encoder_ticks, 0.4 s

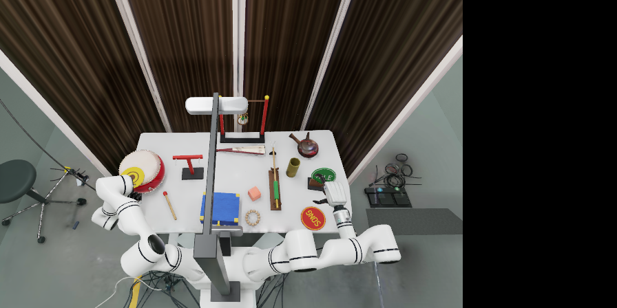R joints 6 -64 1 -87 -91 87 12, 335 -391 219, 43 64 -63, 85 -6 52, 105, tips -16 70 141, -23 160 145, -23 74 84, -38 78 71, -54 82 61. L joints -61 -76 59 -89 51 60 149, 389 502 133, 95 30 9, 8 2 -100, 4, tips -7 96 107, 11 103 142, 15 79 82, 32 81 74, 49 84 68. Camera -158 -37 1309, 53 2 -85, 1 -100 -2
2118,1315,2060,1063,1007,3037,2186,105,-16,70,141,-23,160,145,-23,74,84,-38,78,71,-54,82,61,1359,1179,2721,1031,2632,2735,3744,4,-7,96,107,11,103,142,15,79,82,32,81,74,49,84,68

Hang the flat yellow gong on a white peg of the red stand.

2118,1315,2060,1063,1007,3037,2186,105,-16,70,141,-23,160,145,-23,74,84,-38,78,71,-54,82,61,1341,1209,2732,1000,2653,2741,3740,0,-7,96,107,11,103,142,15,79,82,32,81,74,49,84,68
